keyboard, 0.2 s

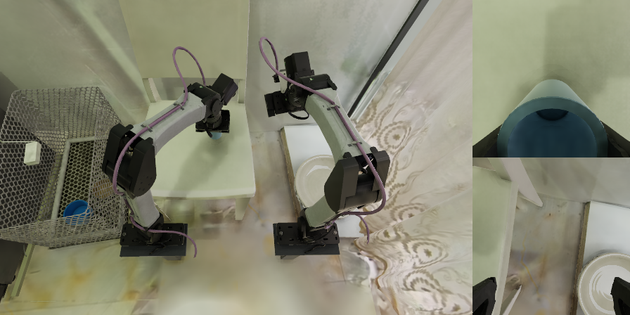R 160 686 544, -11 87 48, 97 0 23, 83. L -62 755 503, 0 95 31, 100 1 -3, 54. Camera 1232, 1 89 46, 100 -2 0

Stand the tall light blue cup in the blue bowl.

L> a47 r14 s3 q7 x40
